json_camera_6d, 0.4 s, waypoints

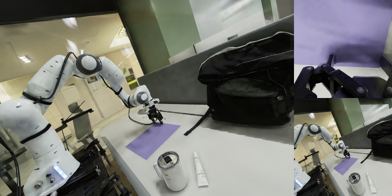R 95 214 973, 42 89 17, -58 13 80, 88. Camera 419, -38 -90 -19
{"arm": {"position": [0.095, 0.214, 0.973], "rotation": [-0.693, 0.437, -0.573, -0.584, 0.127, 0.802], "gripper": 0.088}}

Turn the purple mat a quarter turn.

{"arm": {"position": [0.103, 0.217, 0.956], "rotation": [-0.716, 0.417, -0.559, -0.562, 0.129, 0.817], "gripper": 0.088}}
